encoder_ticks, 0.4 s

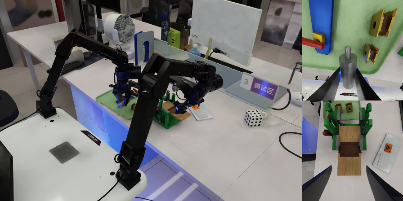R joints -9 109 90 -71 -31 -94, 367 -270 121, 4 51 -86, 100 -8 0, 78. L joints -42 118 90 -62 -2 -50, 291 50 42, -1 2 -100, 15 -99 -2, 30. Camera -377 -765 754, 61 57 -55, 68 -73 0
1943,3284,3071,1244,1699,975,78,1576,3385,3073,1341,2025,1480,30

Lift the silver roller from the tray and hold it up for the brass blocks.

1943,3284,3071,1244,1699,975,79,1573,3363,3103,1291,2026,1478,0
